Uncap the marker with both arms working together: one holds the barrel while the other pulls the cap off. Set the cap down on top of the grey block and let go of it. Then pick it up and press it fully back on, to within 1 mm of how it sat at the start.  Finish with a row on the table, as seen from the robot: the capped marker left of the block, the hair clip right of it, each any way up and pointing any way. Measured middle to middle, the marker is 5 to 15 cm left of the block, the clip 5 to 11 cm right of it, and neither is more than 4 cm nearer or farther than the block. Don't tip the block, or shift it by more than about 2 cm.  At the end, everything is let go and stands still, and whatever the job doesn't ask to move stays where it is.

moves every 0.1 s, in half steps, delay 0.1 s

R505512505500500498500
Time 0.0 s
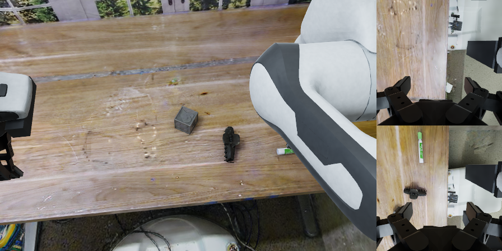C560 R544647337499600500510500400085e555561219 L418644322500600502511502401085e430562203

R509526509501500496500
R521556522502500490500
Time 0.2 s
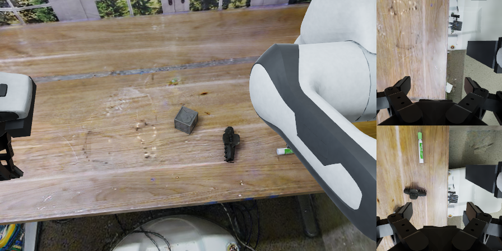C560 R544648337500600500510500401085e555561220 L418644322500600502511502401085e430562203

R527576531500500486500
R536598540501500482492
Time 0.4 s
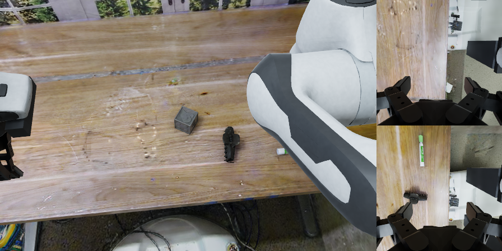C560 R546654339504600500510500401085e554559224 L418644322500600502511502401085e430562203

R539608547503500480492
R543614547503500480487
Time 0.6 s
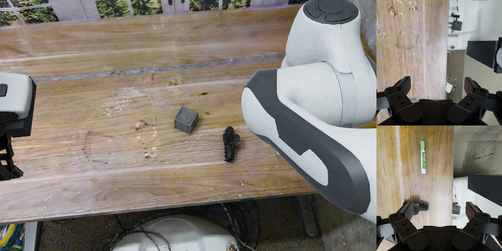C560 R550664343510599501510500401080e552556233 L418644322500600502511502401085e430562203

R543616545503498480493
R543612547503498480486
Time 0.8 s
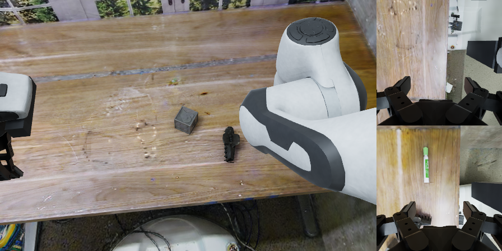C560 R554676348517599502511500401072e550554245 L418644322500600502511502401085e430562203

R543612549503500478492
R537598544501500482486
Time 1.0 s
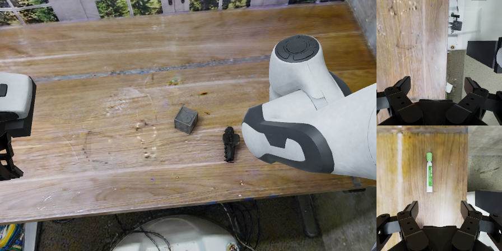C560 R558688352524597502511500401064e550554259 L418644322500600502511502401085e430562203

R532584542503500484492
R524554528502500488486
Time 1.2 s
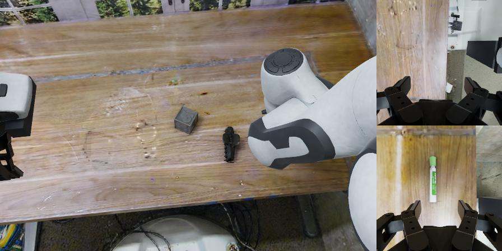C560 R562698356529596502511499401056e551556272 L418644322500600502511502401085e430562203

R515536519503500492492
R507514509501500496494
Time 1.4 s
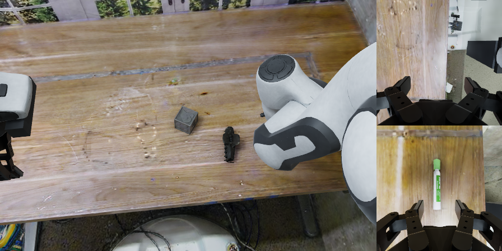C560 R564703358533594503511499401048e553558280 L418644322500600502511502401085e430562203

R503504505
hold
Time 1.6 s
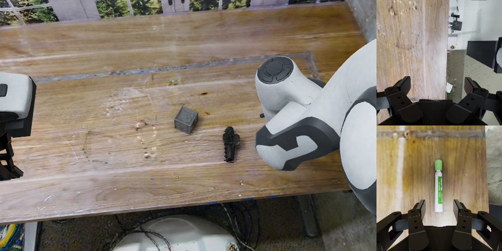C560 R565704359534594503511500401045e553559282 L418644322500600502511502401085e430562203

hold
hold
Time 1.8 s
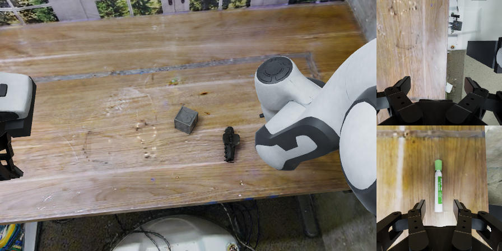C560 R565704359534594503511499401045e553559282 L418644322500600502511502401085e430562203

hold
R506512503
R512522504
R519542505
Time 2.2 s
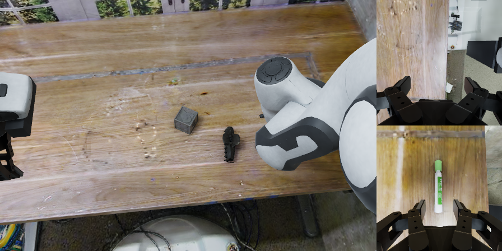C560 R565706359535594503511499401045e553559283 L418644322500600502511502401085e430562203

R521554505
R517552505
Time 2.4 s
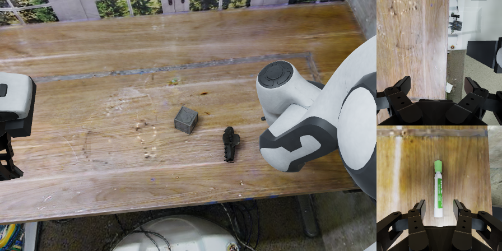C560 R567710359535594503511499401045e555561287 L418644322500600502511502401085e430562203

R512544504
R505528505
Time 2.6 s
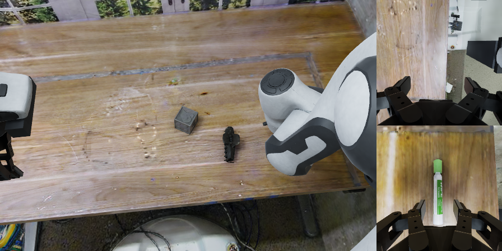C560 R569715359534594503511499401045e556564292 L418644322500600502511502401085e430562203

R504522503
R500516502502500502460
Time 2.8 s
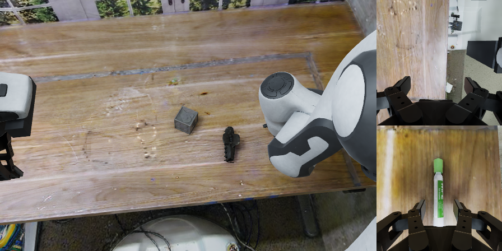C560 R569718360535594503511499401045e557565295 L418644322500600502511502401085e430562203

R502510502502500500460
R502504500500500500460
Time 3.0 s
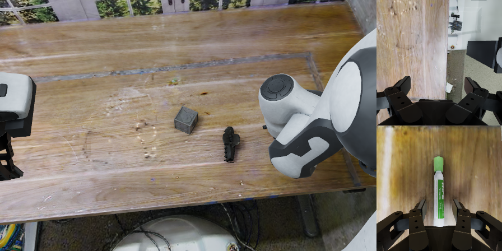C560 R569719360534594503511500401038e557566296 L418644322500600502511502401085e430562203

R500502500500500500467
R498500502500500500477
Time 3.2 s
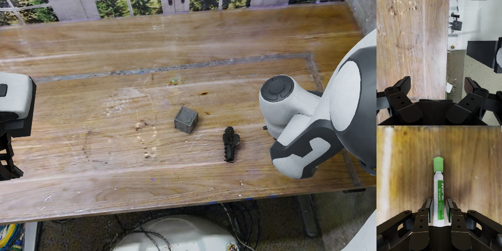C560 R570720360534594504511500401020e557566296 L418644322500600502511502401085e430562203

R498500500500500500484
R500500500500500500484
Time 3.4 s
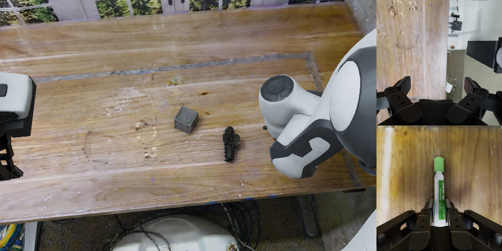C560 R569720360534594504511500401016e557566296 L418644322500600502511502401085e430562203

R500500500500500500484
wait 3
R500486500 L514508504500494500500
R500472500 L527514508500490500500
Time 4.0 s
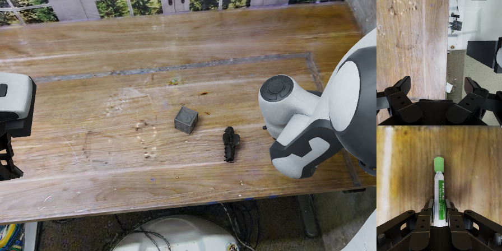C560 R569720360534594504511500401016e557566296 L418644323500600502512502401085e430562203

R501450504497494504490 L560534518500480500500
R501440504495488505490 L581544525500472500500
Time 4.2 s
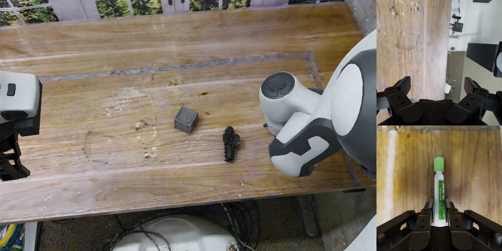C560 R569715361534594504513500401016e556564292 L423647324500600502519502402085e431561205

R504442515490474511490 L604558533498464500500
R502452523486464514490 L614562536498460498500
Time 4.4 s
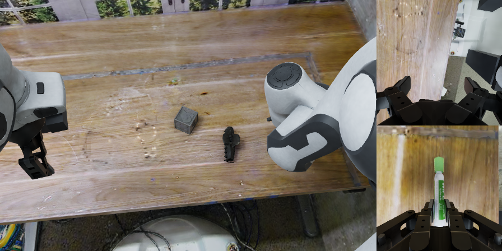C560 R570710362531595504519498402016e556562288 L431651326500600502528502404085e431560208

R503468533483454518490 L617564539500458498493
R506476539483446520490 L617562539500458500493
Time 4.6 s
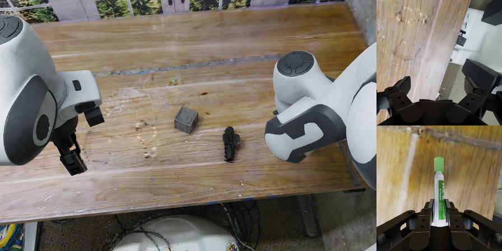C560 R570706365526597503534494406016e556560285 L442658330500600501542501409084e433558215

R506482539484444522490 L616560537500460500491
R504484541486442522490 L618560537498458500500
